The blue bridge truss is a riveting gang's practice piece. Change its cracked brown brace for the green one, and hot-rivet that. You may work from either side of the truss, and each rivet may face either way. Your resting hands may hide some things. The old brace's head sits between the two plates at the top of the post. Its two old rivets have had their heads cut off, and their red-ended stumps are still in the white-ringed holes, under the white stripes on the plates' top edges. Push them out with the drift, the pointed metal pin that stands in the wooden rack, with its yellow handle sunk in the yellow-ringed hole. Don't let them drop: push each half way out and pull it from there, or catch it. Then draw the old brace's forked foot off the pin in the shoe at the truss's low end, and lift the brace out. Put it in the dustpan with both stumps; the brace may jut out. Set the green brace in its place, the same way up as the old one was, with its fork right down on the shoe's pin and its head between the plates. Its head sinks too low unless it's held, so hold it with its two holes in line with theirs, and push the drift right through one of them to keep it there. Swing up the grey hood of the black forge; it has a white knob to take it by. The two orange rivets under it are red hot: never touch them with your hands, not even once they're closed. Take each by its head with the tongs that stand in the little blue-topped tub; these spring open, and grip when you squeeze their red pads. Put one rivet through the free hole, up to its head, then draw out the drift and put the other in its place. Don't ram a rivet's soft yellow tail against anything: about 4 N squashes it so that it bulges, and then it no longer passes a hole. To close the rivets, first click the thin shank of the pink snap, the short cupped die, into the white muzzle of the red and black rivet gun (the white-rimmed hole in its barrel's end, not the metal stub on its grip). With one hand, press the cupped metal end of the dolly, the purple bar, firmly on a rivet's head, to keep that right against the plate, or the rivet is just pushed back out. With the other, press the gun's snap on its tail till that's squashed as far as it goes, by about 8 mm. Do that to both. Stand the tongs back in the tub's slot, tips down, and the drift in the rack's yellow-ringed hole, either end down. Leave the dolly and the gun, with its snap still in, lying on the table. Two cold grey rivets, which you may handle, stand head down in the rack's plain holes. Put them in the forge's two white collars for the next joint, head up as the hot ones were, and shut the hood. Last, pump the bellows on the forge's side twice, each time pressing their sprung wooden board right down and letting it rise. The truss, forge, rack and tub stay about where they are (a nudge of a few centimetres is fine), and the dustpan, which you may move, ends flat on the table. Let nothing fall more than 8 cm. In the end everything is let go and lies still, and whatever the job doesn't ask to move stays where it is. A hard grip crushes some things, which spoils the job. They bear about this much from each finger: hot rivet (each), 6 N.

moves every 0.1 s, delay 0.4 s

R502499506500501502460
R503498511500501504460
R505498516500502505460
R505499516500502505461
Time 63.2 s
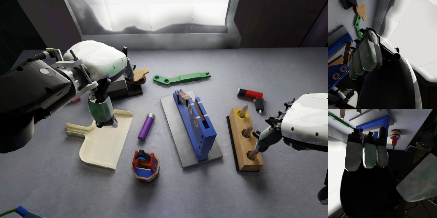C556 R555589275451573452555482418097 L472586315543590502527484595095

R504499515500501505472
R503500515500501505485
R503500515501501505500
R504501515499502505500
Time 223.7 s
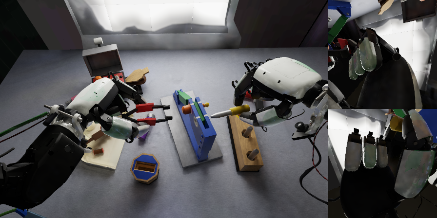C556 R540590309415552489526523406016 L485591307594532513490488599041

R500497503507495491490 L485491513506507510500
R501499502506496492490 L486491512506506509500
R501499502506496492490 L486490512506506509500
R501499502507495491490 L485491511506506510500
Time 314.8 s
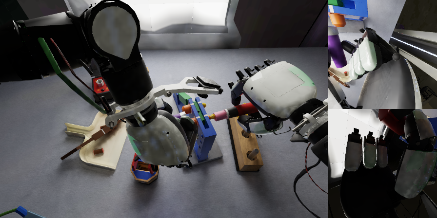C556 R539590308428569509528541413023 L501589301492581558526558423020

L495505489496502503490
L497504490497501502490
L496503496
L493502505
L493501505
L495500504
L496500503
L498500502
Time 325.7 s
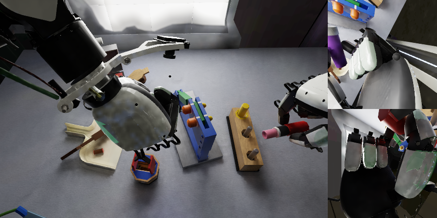C556 R566597299430570485526505404023 L491574303491583555550551430020

R525508510497503495490 L473506492493492497490
R524507510498503495490 L472508492493492498490
R521506510498502495490 L473511491493493499490
R518506510498502496490 L475514491493493499490
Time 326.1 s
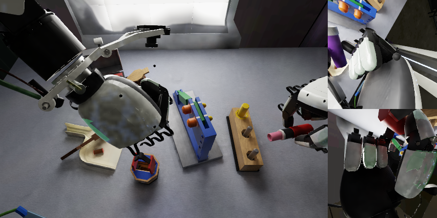C556 R570600299433571481525498403023 L487572302493586551559545433020

R516505511499502496490 L475515490492494499490
R516505511499502496490 L474515489492494499490
R515505510499503497490 L474515489492494500490
R515503510500503497490 L477513491493495501490
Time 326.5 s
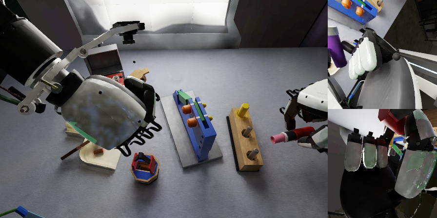C556 R573604299434572476525491404023 L482572301496589546567537436020

R514502509501502497490 L479513491494496502490
R514501509501502497490 L481514490494497501490
R514502509500502497490 L480516488493497501490
R514502510500502497490 L479517487493497502490
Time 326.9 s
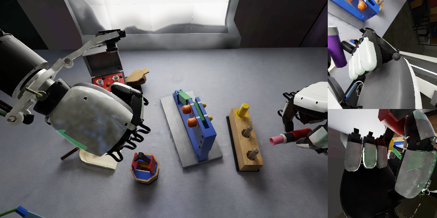C556 R574607300435571473525487404023 L478576300497591540573530438020

R514502510501502497490 L478517488493497502490
R514502509501502497490 L479516488493497502490
R514502509501502497490 L479516488493497502490
R514501509501502497490 L481514488493498502490
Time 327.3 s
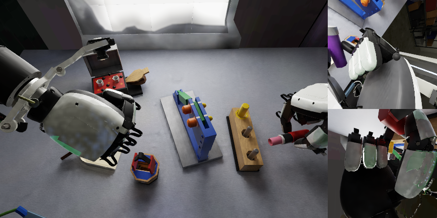C556 R574609300435571472525484404023 L474579298498593537576526440020

R514501509501503497490 L482514487493499502490
R514501508501503498490 L483515487494500502490
R513502508501502498490 L483516485493500503490
R514502509502502497490 L483516485493500503490
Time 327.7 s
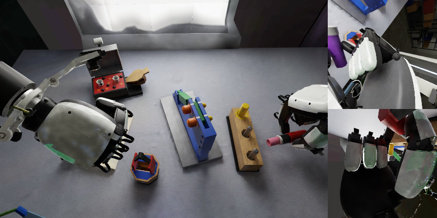C556 R574611301436571471525483405023 L471583296498594533578522441020

R514502509501502497490 L485515485494500502490
R513502508501502497490 L484515485493500503490
R514502508501502497490 L484516485493501503490
R514501508501502497490 L486513486494501502490
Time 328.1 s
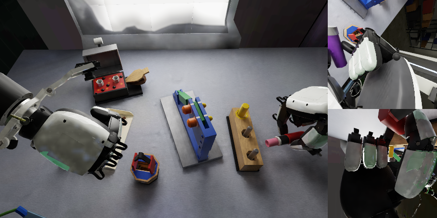C556 R574613301435570470525481405023 L467588294497596528578520441020

R514500508502502497490 L488513484493501502490
R514500508502502497490 L489513483493502502490
R514500508502502498490 L489514482493503501490
R514500508502502498490 L489514481493503501490
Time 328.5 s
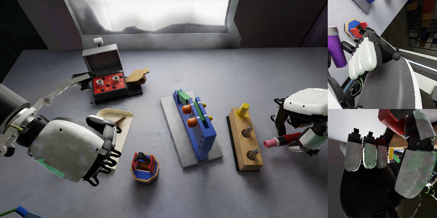C556 R573614301435570469525480405023 L464593292496597525578519440020

R515500509502502497490 L489515481493503502490
R514500509502502497490 L489514481493503502490
R514500509502502497490 L490513481493503501490
R514500508502502497490 L490511483493503501490
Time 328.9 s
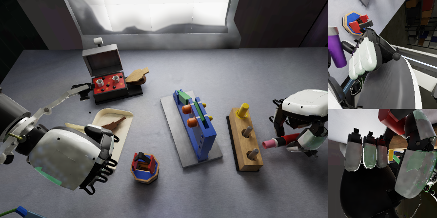C556 R573616301435569468525480405023 L462597289497598522577516438020

R515500508502502497490 L491511482493503501490
R515499508502502497490 L493510481493504500490
R515499508502502497490 L494511479492504500490
R515498508502502497490 L494511479492504500490
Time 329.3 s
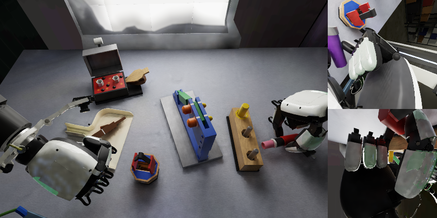C556 R573617302435569468525480405023 L460602285497598518575514435020

R515498508502502497490 L494511479493504499490
R515499508502502497490 L494510479493504499490
R515499508502502497490 L493509479492504500490
R515499508502502497490 L494508481493503500490
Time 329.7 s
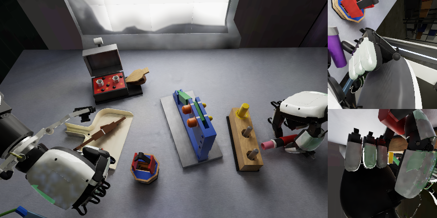C556 R573618301436569468525479405023 L460606281499599514572510432020

R515498508503502498490 L495505485494502500490
R515497508503502498490 L494505487495502501490
R515498508502502497490 L495505488495502500490
R515498509502503497490 L495506488495502500490
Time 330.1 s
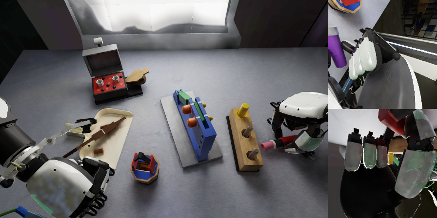C556 R573618301436569467525479406023 L459609277502599510569506428020

R511498507502502498490 L495506487495502500490
R507499503 L495506488495502500490
R505500502 L495505488495502500490
R505500503 L495504489495501500490
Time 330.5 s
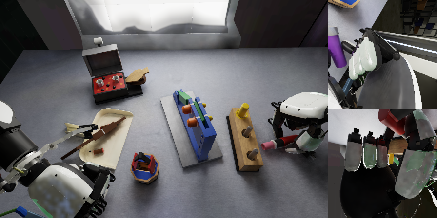C556 R574619302436570468524479405023 L459612275503600508568504427020

R505500503 L495503489495501500490
R505500503 L495503489496501501490
R504499502 L495501490496501501490
R504499502 L494501491496501500490
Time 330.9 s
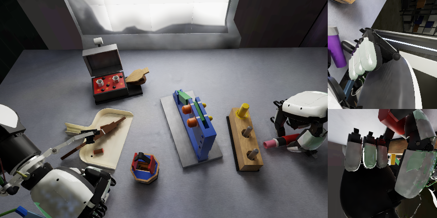C556 R576619303436570469523480405023 L460615273504600507567503426020

R504499502 L494502492496501500490
R503500502 L494504492496501501490
R503500502 L495503493497501501490
R502501501 L495503492497501501490
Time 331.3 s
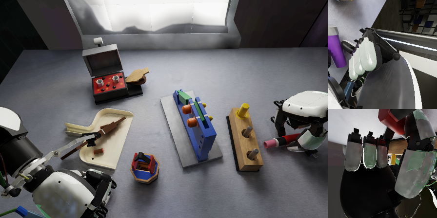C556 R576619303436571469523480405023 L460616272504600506566502425020

L494503493497500501490
L494504493496500501490
L494503493496500501490
L494501493496501501490
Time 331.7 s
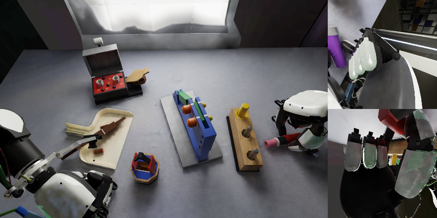C556 R577619303436571470523480405023 L460618272504600505566501425020

L494499492497501500490
L495498493497500500490
L494498492497500501490
L494499493497500501490
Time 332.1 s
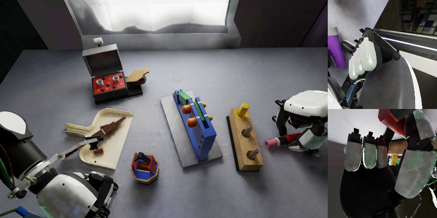C556 R577619303436571470523480405023 L460620272504600505566501425020

L495499495
L497499496
L498499498
hold
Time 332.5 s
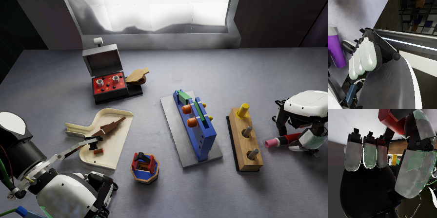C556 R577619303436571470523480405023 L460620272504600505566501425020

hold
hold
hold
R500500500500500500523 L501499500499500500523
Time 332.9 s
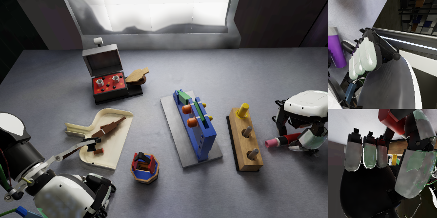C556 R577619303436571470523480405023 L459620271504600503566500425020

R500500500500500500523 L500499500499501500523
R500500500500500500519 L501500501500501500519
R500500500500500500511 L501501501501500500512
R500501500500500499508 L501500501501500500508
R500501500500500499507 L500501501500500500506
R500501500500500500506 L500501502500499500505
